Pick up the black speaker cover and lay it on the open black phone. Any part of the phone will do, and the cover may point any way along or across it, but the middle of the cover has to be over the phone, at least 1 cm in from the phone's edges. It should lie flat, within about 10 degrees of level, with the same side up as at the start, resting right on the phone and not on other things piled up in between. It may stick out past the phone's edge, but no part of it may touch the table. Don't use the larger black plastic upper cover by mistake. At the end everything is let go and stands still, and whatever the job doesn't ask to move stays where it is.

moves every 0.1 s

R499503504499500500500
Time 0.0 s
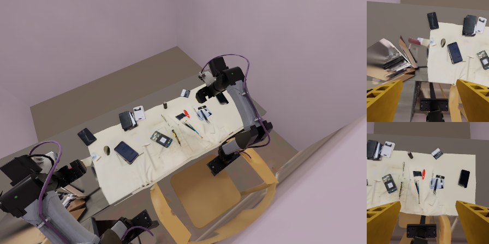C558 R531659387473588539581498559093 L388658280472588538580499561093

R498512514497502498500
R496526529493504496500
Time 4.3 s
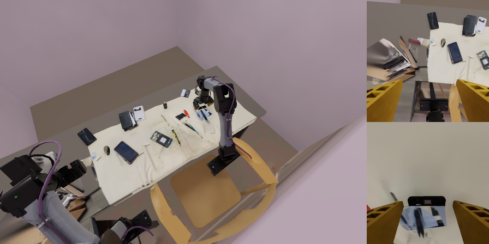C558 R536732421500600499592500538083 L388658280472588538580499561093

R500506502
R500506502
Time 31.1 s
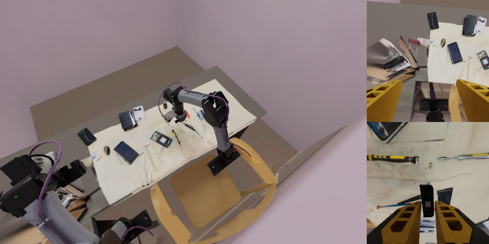C558 R495719385501600499449501586019 L388658280472588538580499561093

R478490477501505501500
R472489473501505501500
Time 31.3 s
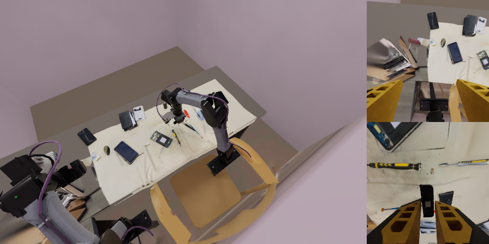C558 R491718381501600499449501586019 L388658280472588538580499561093

R477491478501503501500
R478495479500504501500
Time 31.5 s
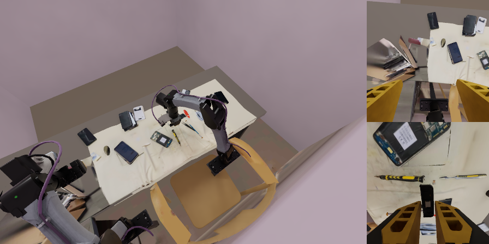C558 R486716377500600500448500586019 L388658280472588538580499561093

R478500477500505500500
R473502473500505500500
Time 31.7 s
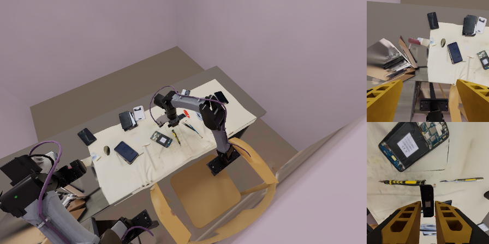C558 R483715373499600501449498586019 L388658280472588538580499561093

R478504478499504499500
R479511478498504498500
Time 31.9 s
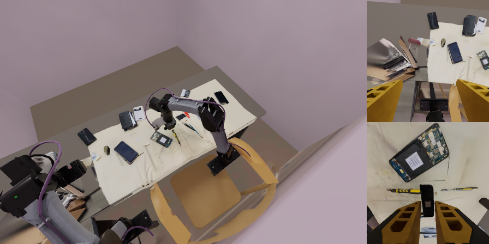C558 R478714368497600502448497586019 L388658280472588538580499561093

R478517478498505497500
R474520474498505497500
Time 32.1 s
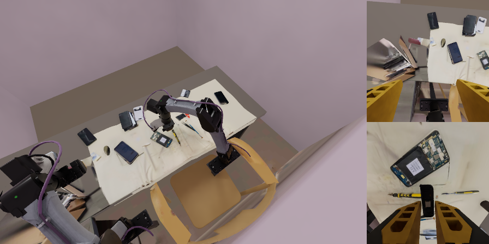C558 R475716366498600501450498586019 L388658280472588538580499561093

R479517478499503497500
R483520482499504498500
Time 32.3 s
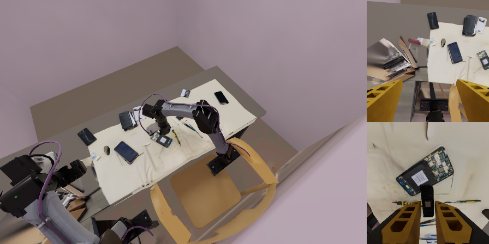C558 R471717360499600501449499586019 L388658280472588538580499561093

R487522488499504498500
R486525490499504499500
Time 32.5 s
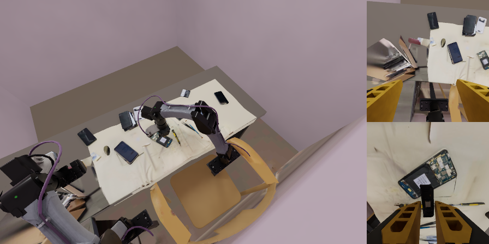C558 R470719359500600500450500587019 L388658280472588538580499561093

R485524492500503499500
R485523495
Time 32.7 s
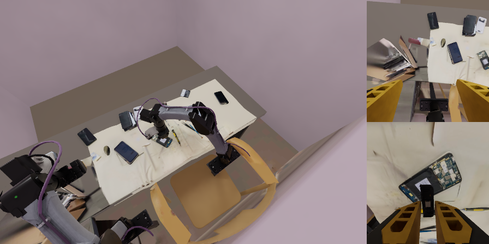C558 R469722357501600500450501587019 L388658280472588538579499561093

R488521498500503501500
R490520501500503502500
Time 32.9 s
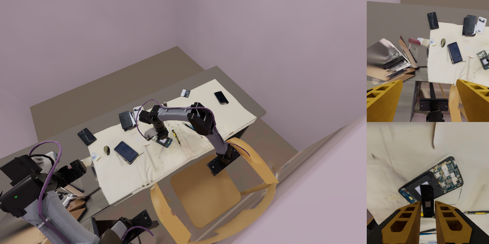C558 R468723356501600500450501587019 L388658280472588538579499561093

R491521501500503502500
R493521501
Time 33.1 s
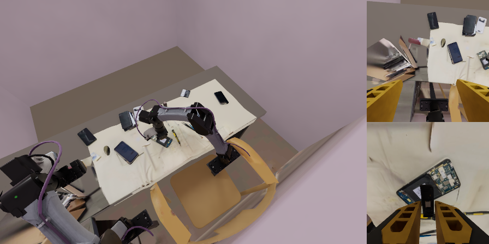C558 R467723357499600501451499587019 L388658280472588538579499561093

R497524500
R499527499
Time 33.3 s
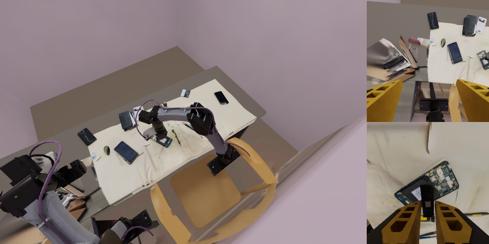C558 R466724357498600501451498587019 L388658280472588538579499561093

R500526498
R500523499
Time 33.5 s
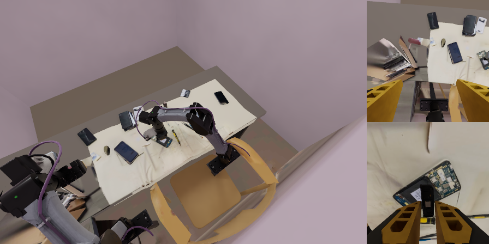C558 R466726357498600501451499587019 L388658280472588538579499561093

R500520499
R500518498
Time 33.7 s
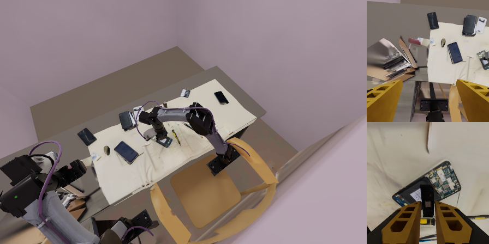C558 R466726357498600501451498587019 L388658280472588538579499561093

R501518498
R501518498
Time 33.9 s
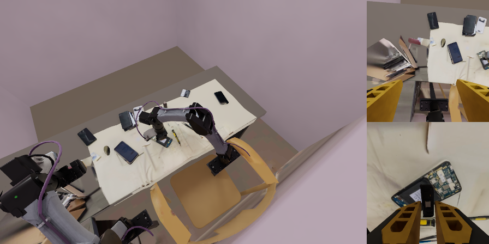C558 R466727357499600501452499588019 L388658280472588538579499561093

R501515498
R500509499
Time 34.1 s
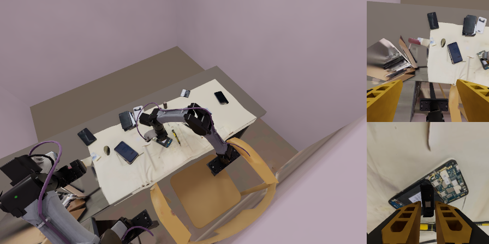C558 R466730357500600500452500588019 L388658280472588538579499561093

R499503500
hold
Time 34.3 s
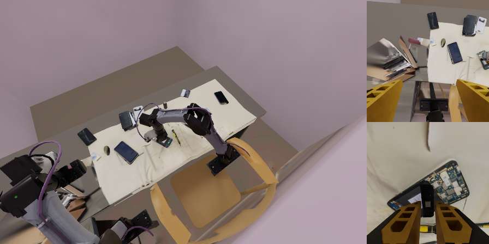C558 R466730357500600500453500588019 L388658280472588538579499561093

hold
hold
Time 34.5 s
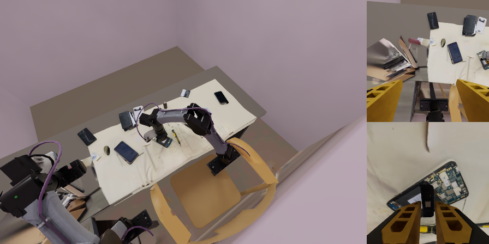C558 R466730357500600500453500588019 L388658280472588538579499561093

hold
R501499500500499499517
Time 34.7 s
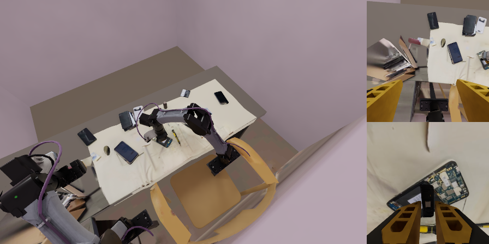C558 R466731357500600500453500588022 L388658280472588538579499561093

R501499500500499499517
R501499500500499499511
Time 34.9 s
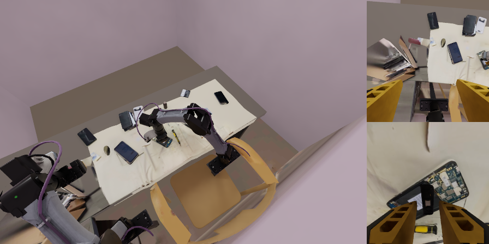C558 R466731357500600500453500588034 L388658280472588538579499561093

hold
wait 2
R501489500
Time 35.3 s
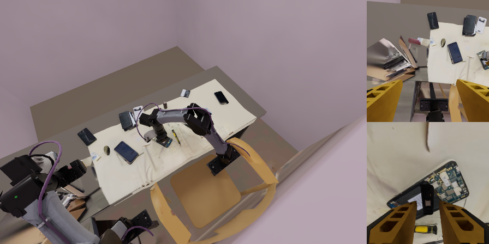C558 R466730357500600500453500588035 L388658280472588538579499561093

R501479499
R500460500
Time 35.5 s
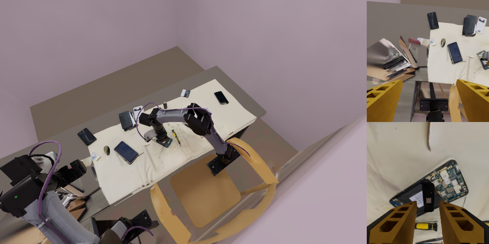C558 R466728357501600500453501588035 L388658280472588538579499561093

R499444500
R501453499
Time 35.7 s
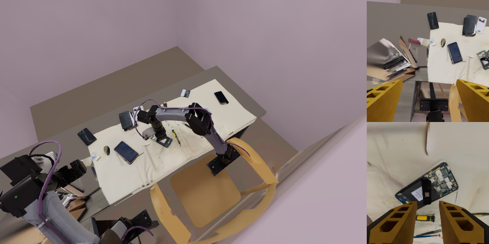C558 R465722357500600500453500588035 L388658280472588538579499561093

R504467498
R508482496
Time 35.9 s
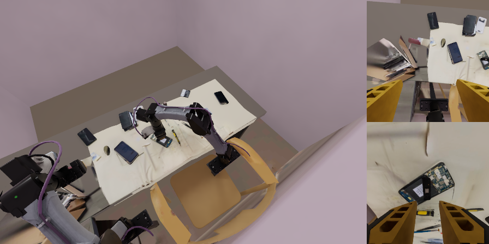C558 R465720357502600500453501588035 L388658280472588538579499561093

R505483498
R501483499
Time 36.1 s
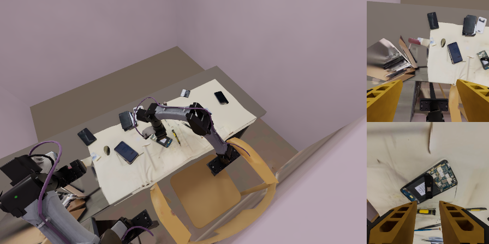C558 R466720356504600499453503588035 L388658280472588538579499561093

R500484500501500503500
R498484500502500504500
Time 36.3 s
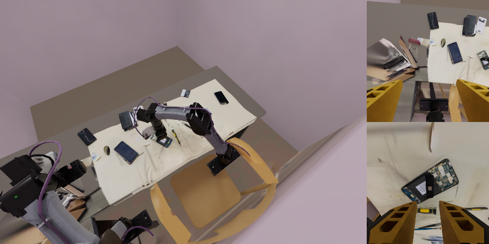C558 R467719356504600499453503588035 L388658280472588538579499561093

R497485501502500504500
R497488501501500504500
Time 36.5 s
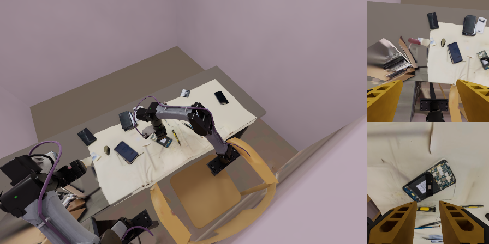C558 R466716356501600500452501588035 L388658280472588538579499561093

R498494501
hold
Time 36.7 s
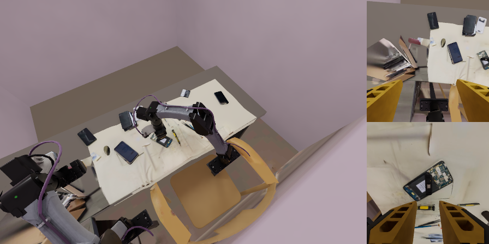C558 R466715356500600500452500588035 L388658280472588538579499561093

R500503501
R500503501
R500503501
R500503501
R500503501
R500503501
R500503501
R500503501
R500503500
R500502500
R500502500
R500502500
R500502500
R500502500
R500502500
R500502500
R501502500
R501502500
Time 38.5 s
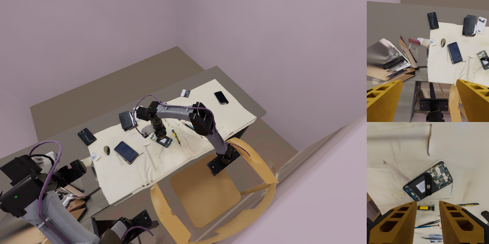C558 R466715356500600500452500588035 L388658280472588538579499561093

R501502500
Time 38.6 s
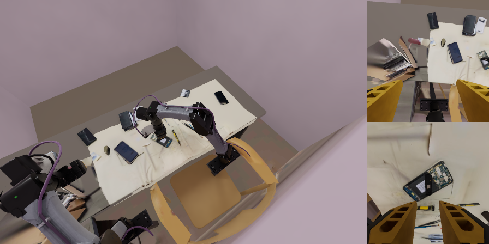C558 R466715356500600500452500588035 L388658280472588538579499561093

done
